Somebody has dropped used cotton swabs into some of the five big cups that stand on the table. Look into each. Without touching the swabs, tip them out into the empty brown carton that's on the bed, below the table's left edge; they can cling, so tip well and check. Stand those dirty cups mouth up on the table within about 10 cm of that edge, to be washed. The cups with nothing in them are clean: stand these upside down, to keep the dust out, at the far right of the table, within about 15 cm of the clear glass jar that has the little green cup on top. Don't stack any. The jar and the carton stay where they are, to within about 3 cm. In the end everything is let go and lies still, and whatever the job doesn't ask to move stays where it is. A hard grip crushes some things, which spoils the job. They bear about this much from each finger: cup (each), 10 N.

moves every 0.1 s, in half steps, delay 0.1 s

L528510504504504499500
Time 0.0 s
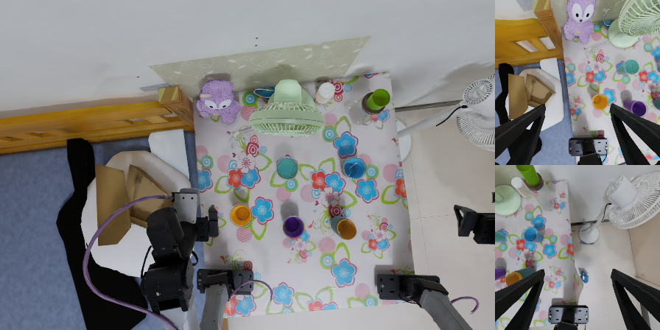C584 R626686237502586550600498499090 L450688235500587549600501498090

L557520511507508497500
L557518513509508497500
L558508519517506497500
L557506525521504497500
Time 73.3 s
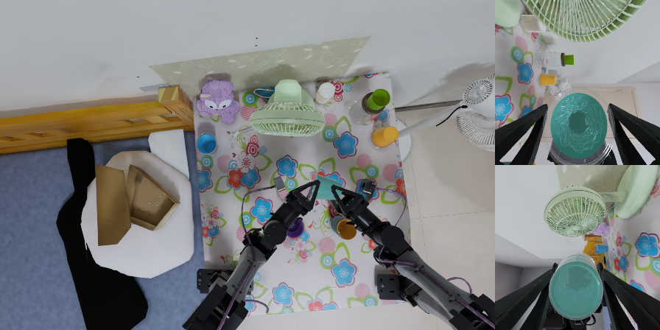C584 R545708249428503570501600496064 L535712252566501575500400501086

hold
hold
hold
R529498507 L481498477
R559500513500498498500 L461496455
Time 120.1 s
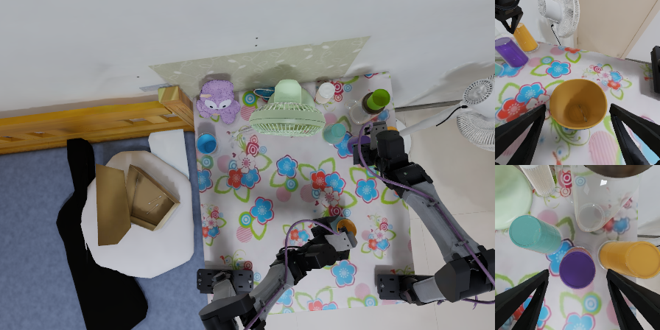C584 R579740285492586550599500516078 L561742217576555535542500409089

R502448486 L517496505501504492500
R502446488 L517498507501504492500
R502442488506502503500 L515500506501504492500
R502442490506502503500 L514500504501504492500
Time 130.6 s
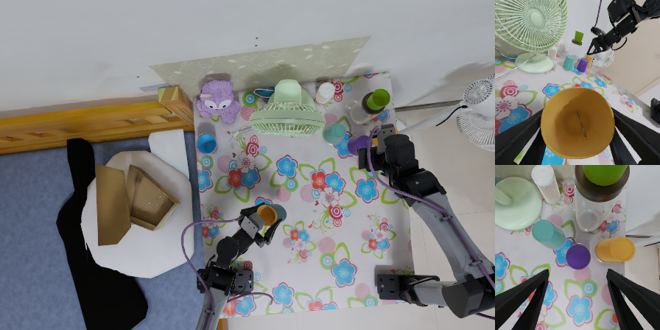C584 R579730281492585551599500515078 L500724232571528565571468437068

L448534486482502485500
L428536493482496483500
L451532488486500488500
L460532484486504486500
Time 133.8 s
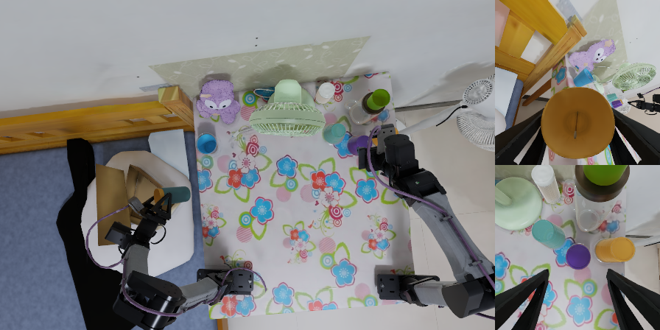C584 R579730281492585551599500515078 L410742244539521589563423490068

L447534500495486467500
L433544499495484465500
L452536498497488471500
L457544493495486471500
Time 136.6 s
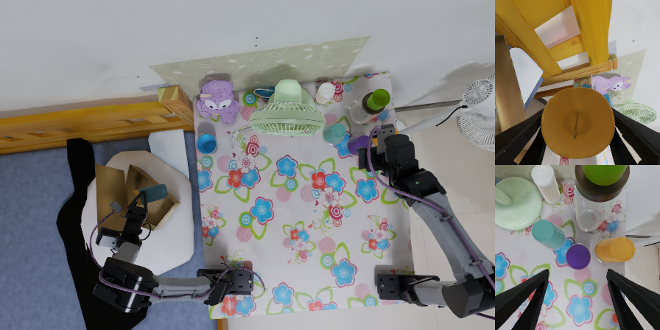C584 R579730281492585551599500515078 L384761242520521596536407512068

L504500499
L504498499
hold
hold
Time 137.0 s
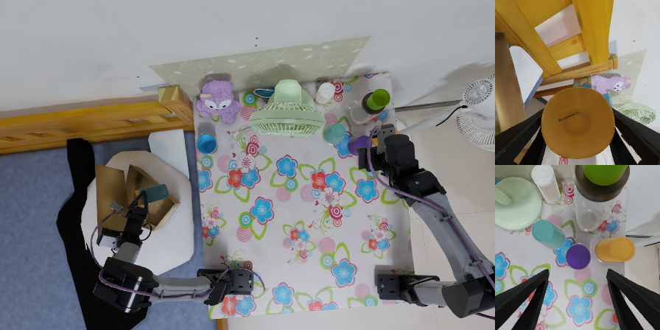C584 R579730281492585551599500515078 L385761242521521596535407513068

hold
L500496502
L500496500
L498496500
L498496502
L498496502
L498496502
L498496502
L498496502
L498496502
L498496500495494469500
L498496502488486437500
L498496502484480412500
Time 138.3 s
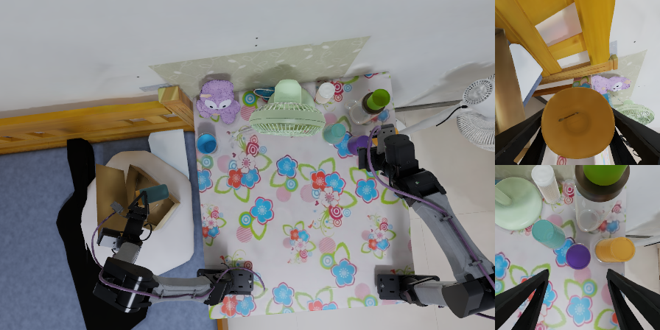C584 R579730281492585551599500515078 L385762242521521596529405514068

L498496502480478398500
L500496502479476393500
L500498500477476389500
L500498500477476387500
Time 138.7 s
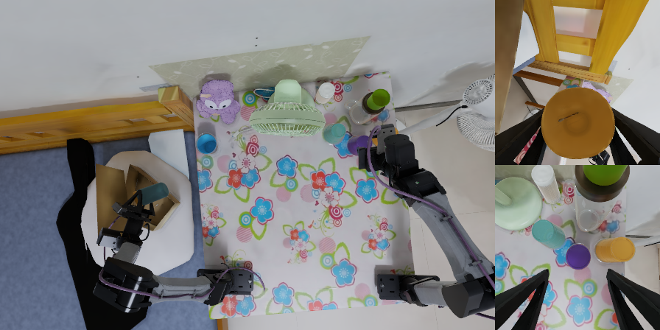C584 R579730281492585551599500515078 L386761242520521596482405525068

L500496500478476385500
L500498500478476385500
L500498500476474385500
L498498500476474383500
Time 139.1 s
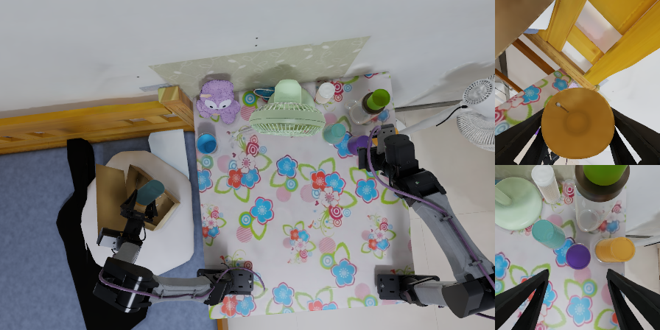C584 R579730281492585551599500515078 L387761242520521596434431529068

L498498500476474383500
L498498500483482414500
L498498500490488446500
L498498500495494471500
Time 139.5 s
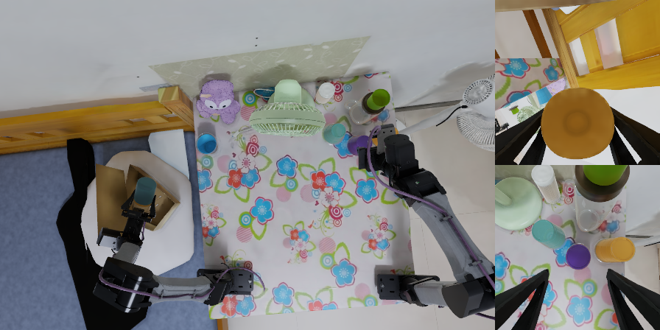C584 R579730281492585551599500515078 L388760242520522596407472525068

L498498500499496484500
L500500500500498490500
L500500500499498494500
hold
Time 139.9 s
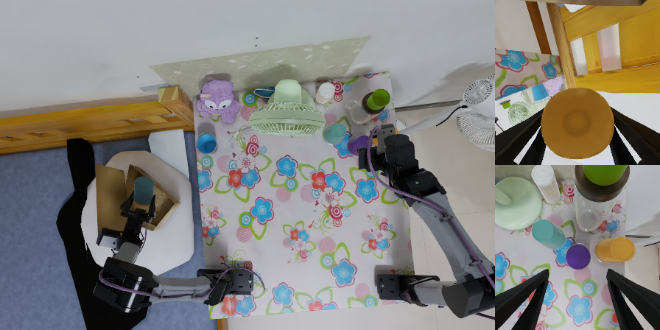C584 R579730281492585551599500515078 L388759242519521596405480524068

hold
hold
hold
L502502498508508538500
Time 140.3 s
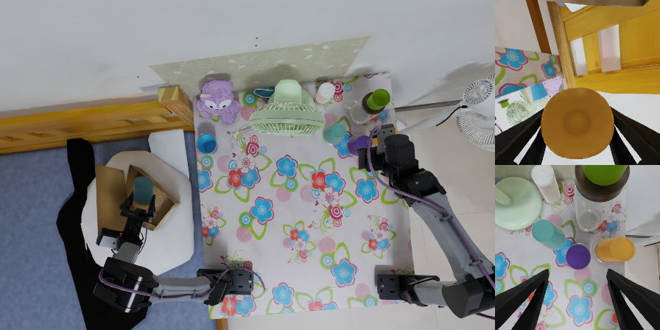C584 R579730281492585551599500515078 L388759242519521596404482523068

L502502500516518576500
L500500500523524607500
L500500500527528624500
L500500500528528632500
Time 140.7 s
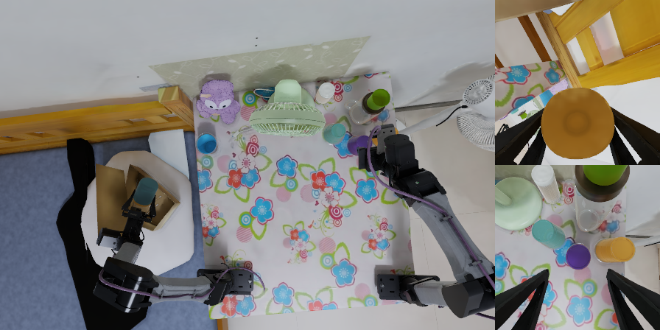C584 R579730281492585551599500515078 L388760242519521596413458527068

L500500500527530636500
L500500500529530638500
L500500500528530640500
L498500500528530640500
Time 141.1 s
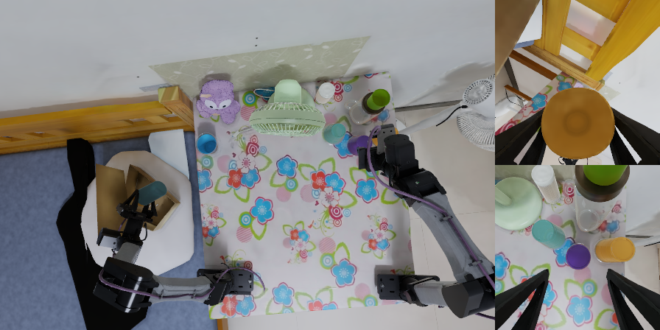C584 R579730281492585551599500515078 L387761242520520596466410526068

L498500500528530640500
L515486506520526615500
L530472515512522587500
L551454524505520570500
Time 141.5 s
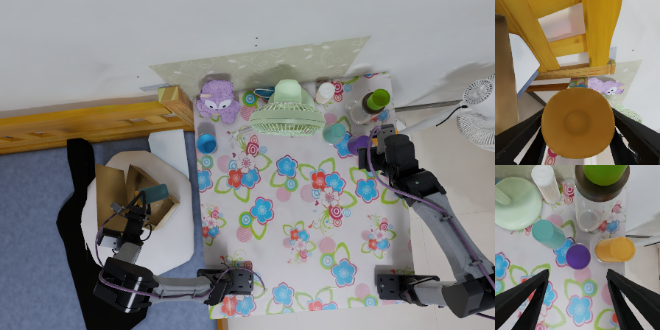C584 R579730281492585551599500515078 L387761242521520596524404515068

L555438533501518567500
L563436538498516566500
L561442536496514564500
L559454534494512562500
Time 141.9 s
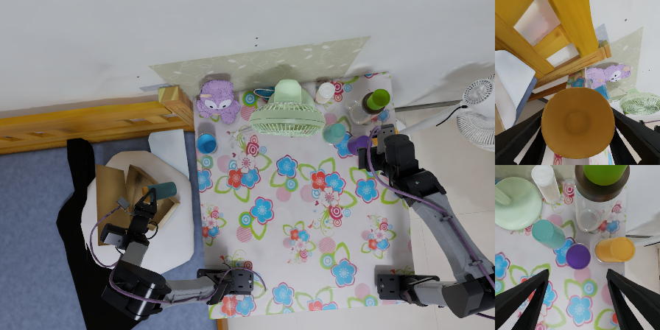C584 R579730281492585551599500515078 L397751246525524594552415507068

L557462533493510560500
L537480522493506545500
L539484522493504543500
L545484525492504547500
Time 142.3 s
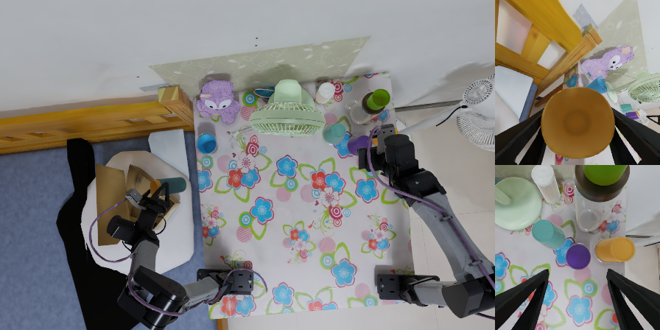C584 R579730281492585551599500515078 L407743251527530592571429502068

L537488520493502541500
L542476529497506546500
L542476531496506550500
L532484525497502544500
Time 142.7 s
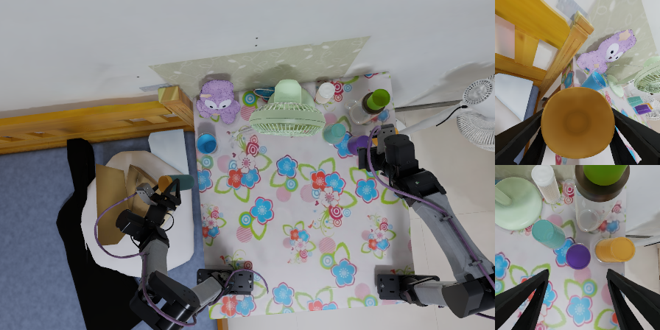C584 R579730281492585551599500515078 L416740255526536589581442500068

L540480529497504546500
L544482529496504548500
L531484523497502542500
L538478526499502546500
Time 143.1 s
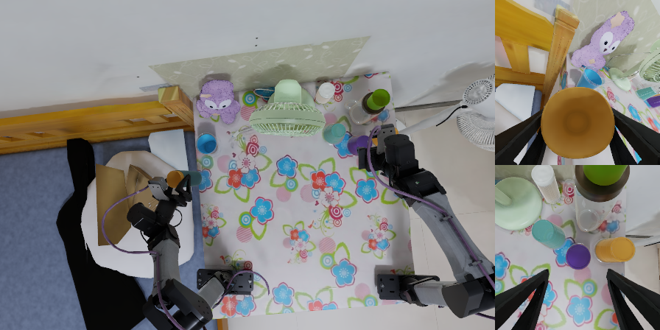C584 R579730281492585551599500515078 L426737259526541588590457494068

L540480529496502548500
L529486523497500542500
L536480526497502546500
L538478528496500550500
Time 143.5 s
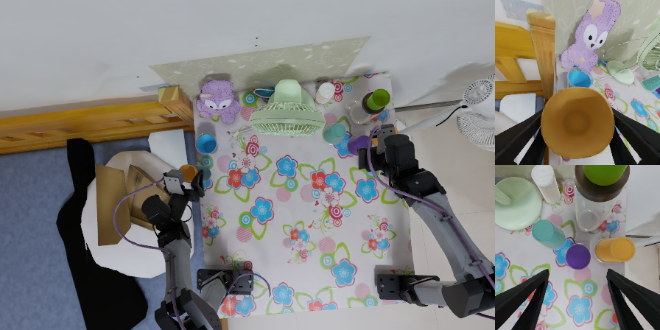C584 R579730281492585551599500515078 L436733263524545586595472487068

L526480524497498544500
L525498522502498539500
L509518520503494533500
L505526519503494529500
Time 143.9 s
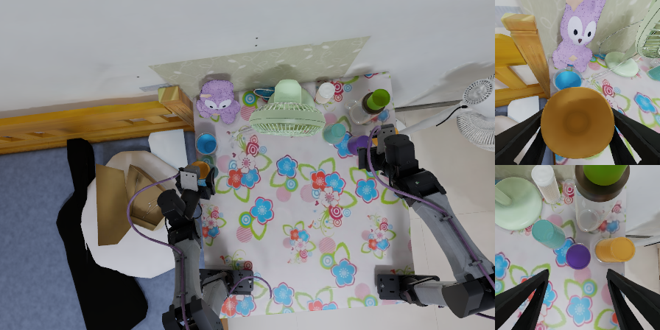C584 R579730281492585551599500515078 L444733265521551583598486483068

L503532519504494523500
L493528517507494519500
L487522516507492517500
L487512516510492516500
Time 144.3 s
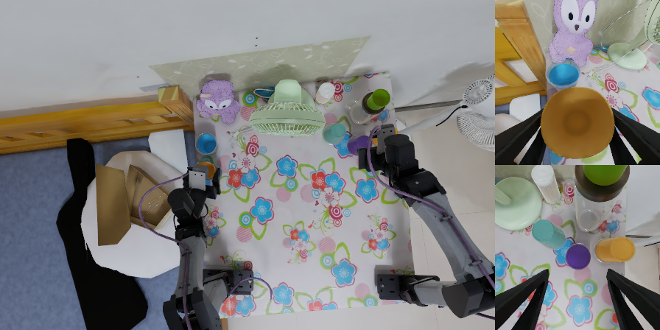C584 R579730281492585551599500515078 L447740265519554582598491484068

L489506518510494516500
L489502518510494514500
L487504516508494513500
L487506516508494511500
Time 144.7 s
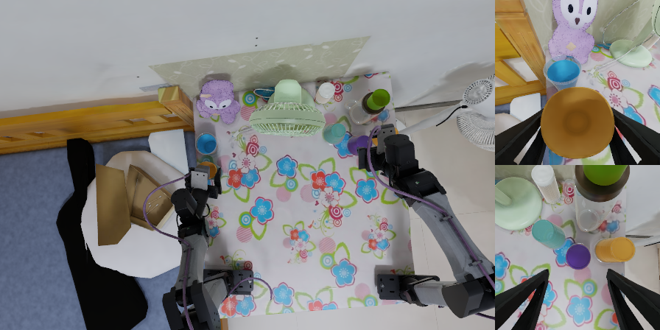C584 R579730281492585551599500515078 L448743266518553583598493484068

L488508514506494511500
L488506514506494511500
L488500512506496511500
L488500510504496511500
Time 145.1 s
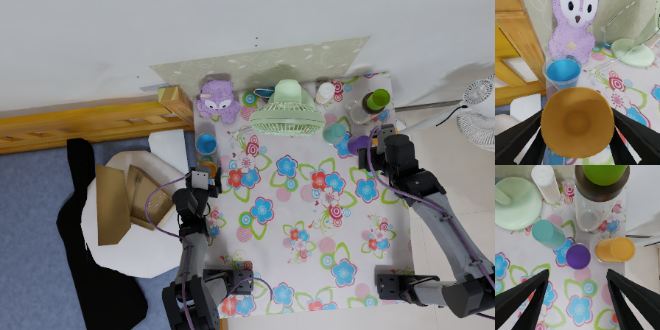C584 R579730281492585551599500515078 L448744266517552583598493484068

L489500508504496511500
L489500508504494511500
L489500508504494511500
L491500509503496509500
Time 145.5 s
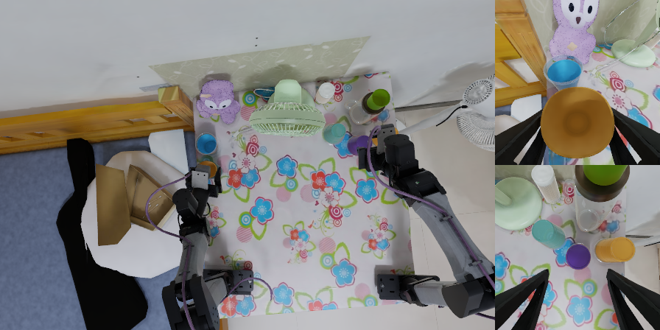C584 R579730281492585551599500515078 L447744267516552584599495485068

L491500505501498506500
L493500503
L495500503
hold
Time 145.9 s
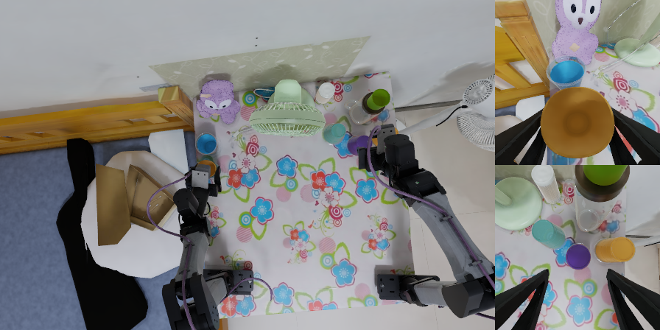C584 R579730281492585551599500515078 L446744267514551585599498486068

hold
hold
L500498502500500500522
L500498502500500500522
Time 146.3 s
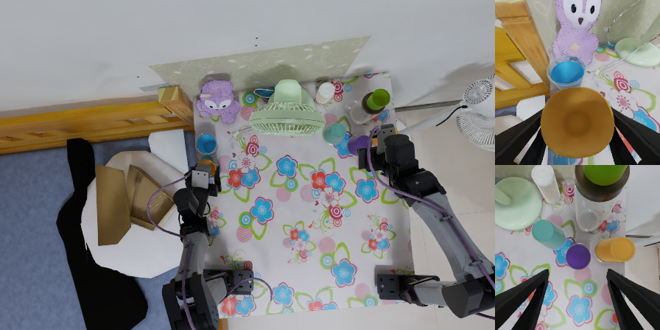C584 R579730281492585551599500515078 L446744267513551585599498486072

L502498502500500500513
hold
hold
hold
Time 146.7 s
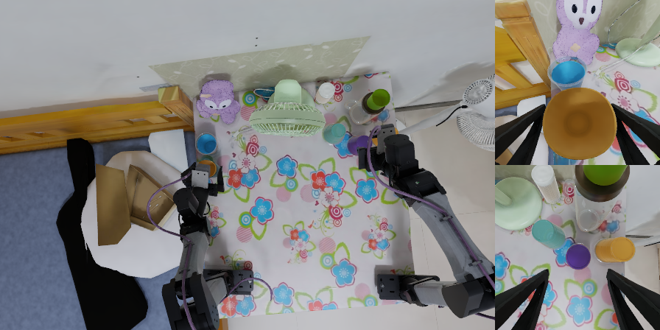C584 R579730281492585551599500515078 L446744267513551585599499486089

L499480484
L497462467
L496432447
L495414432
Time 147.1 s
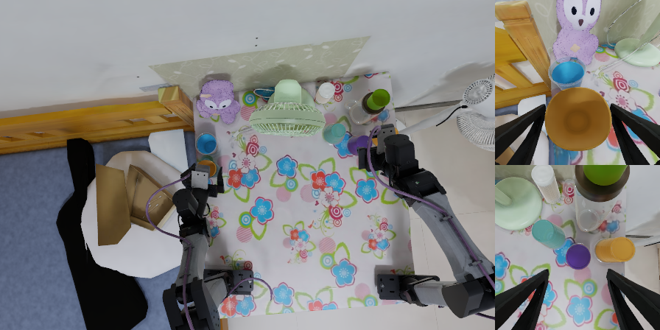C584 R579730281492585551599500515078 L446743267513552584599499486089

L499432427
L505460428489504494500
L512494447485506492500
L511508467487506492500
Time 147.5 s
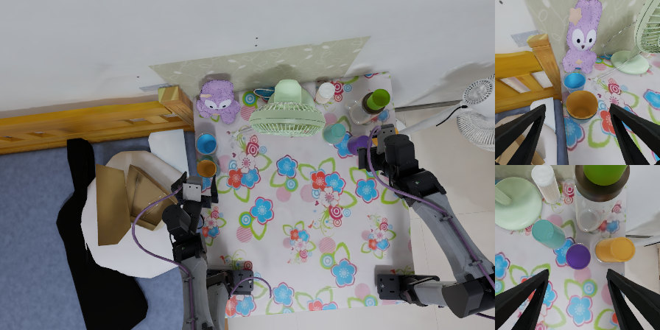C584 R579730281492585551599500515078 L443726258510548587599502488089

L511508483493506493500
L508502489497504495500
L505496495
L505494495
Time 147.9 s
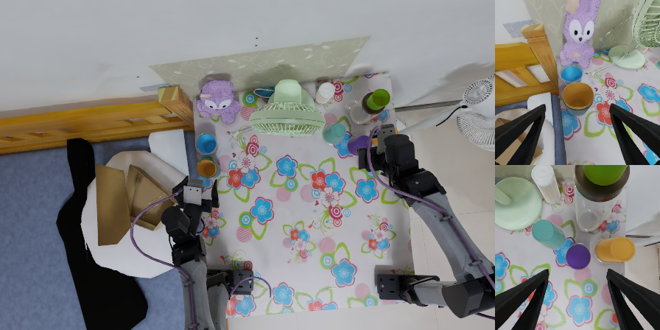C584 R579730281492585551599500515078 L444728255512552585599499487089

L503492496
L502490498
L502492500
L500496502
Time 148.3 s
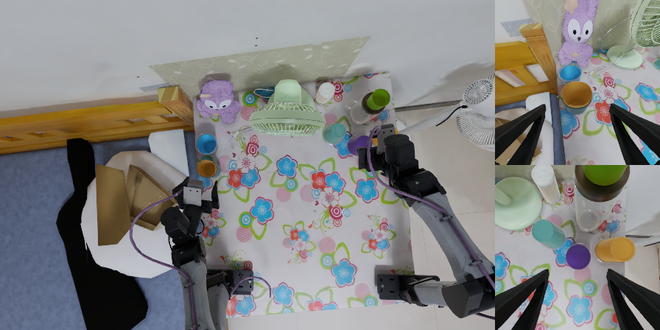C584 R579730281492585551599500515078 L445728255513552584599498486089

L500498502
hold
hold
hold
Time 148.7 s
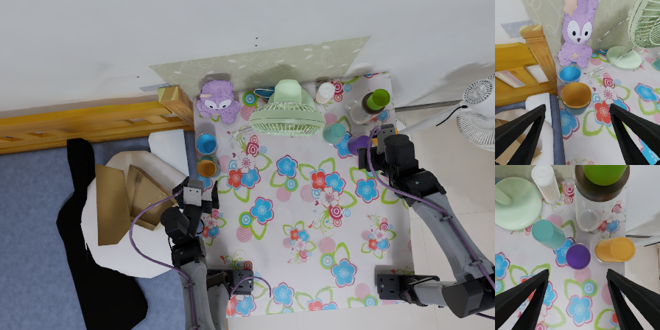C584 R579730281492585551599500515078 L445727255514552585599498485089

hold
hold
hold
hold
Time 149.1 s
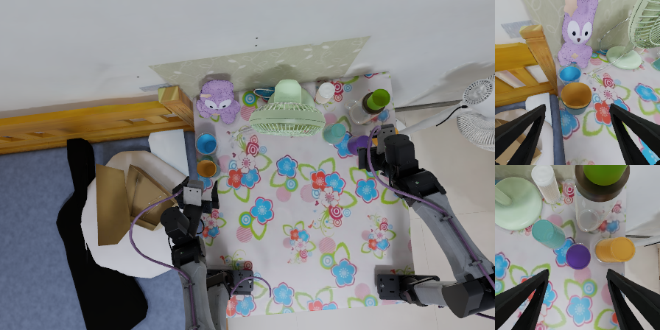C584 R579730281492585551599500515078 L445727255514552585599498485089

hold
hold
hold
hold
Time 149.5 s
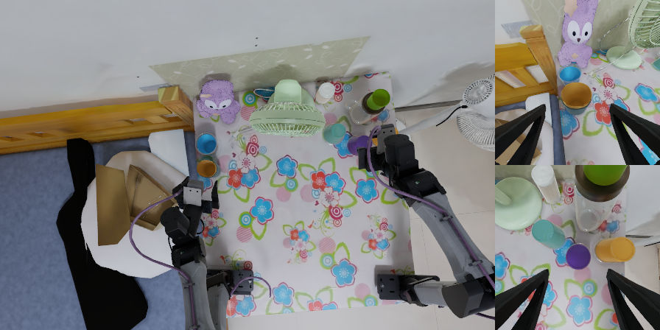C584 R579730281492585551599500515078 L445727255514552585599498485089

done
